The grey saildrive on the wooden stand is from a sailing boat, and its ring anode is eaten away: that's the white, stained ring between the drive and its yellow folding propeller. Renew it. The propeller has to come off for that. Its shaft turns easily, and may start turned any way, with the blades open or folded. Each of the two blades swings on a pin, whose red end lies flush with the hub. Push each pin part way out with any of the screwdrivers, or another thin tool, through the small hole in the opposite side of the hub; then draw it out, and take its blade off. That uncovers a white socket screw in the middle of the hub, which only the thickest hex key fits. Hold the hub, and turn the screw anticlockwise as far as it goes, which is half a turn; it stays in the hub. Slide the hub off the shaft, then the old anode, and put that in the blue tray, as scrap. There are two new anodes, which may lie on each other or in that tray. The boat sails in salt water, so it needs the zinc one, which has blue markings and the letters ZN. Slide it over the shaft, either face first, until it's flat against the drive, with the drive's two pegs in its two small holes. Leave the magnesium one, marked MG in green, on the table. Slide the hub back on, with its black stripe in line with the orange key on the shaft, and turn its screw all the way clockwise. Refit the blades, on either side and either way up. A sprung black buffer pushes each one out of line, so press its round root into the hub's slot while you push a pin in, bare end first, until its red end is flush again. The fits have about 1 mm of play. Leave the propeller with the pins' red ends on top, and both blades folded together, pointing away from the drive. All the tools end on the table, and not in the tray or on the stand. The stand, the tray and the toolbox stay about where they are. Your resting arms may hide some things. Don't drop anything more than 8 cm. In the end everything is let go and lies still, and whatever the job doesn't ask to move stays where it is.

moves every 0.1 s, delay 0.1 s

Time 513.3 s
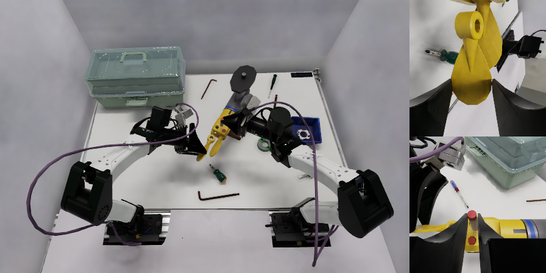C559 R510676371413501549549497587012 L494702352584553511554422469052

R493481499507500509490
R493487498506499507490
R493488498505499506490
R493487498505499506490
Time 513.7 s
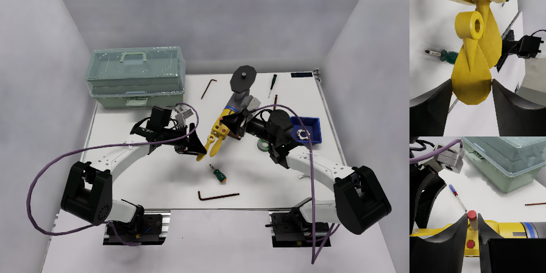C559 R510678371413498550550497587012 L494702352584553511554422469052

R493487498505499506490
R493486498505499506490
R494484497504499506490
R494481497504499506490
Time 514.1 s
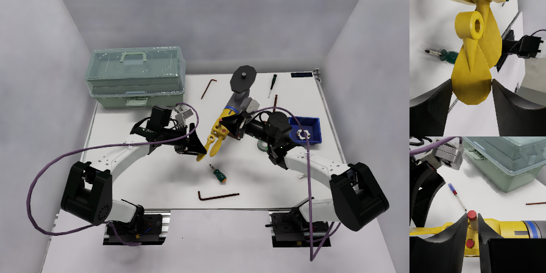C559 R509679371413497549550496587012 L494702352584553511554422469052

R495479497504499506490
R495480497504499506490
R495480497504499506490
R495482497504499505490
